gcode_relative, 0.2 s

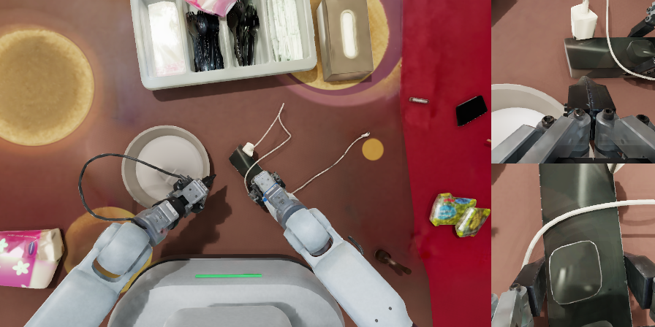R 267 -83 24, 37 30 -88, 63 -77 0, 58. L 276 40 140, 45 -54 -71, -77 -64 0, 0. Camera 297 -7 926, 2 -5 -100, 0 -100 5

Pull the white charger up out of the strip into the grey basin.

T1 G91 G1 X0.0 Y3.0 Z0.0 A0.0 B0.2 C0.3 S17.4
T2 G91 G1 X-2.1 Y-3.3 Z2.0 A-0.3 B-0.4 C0.4 S0.0
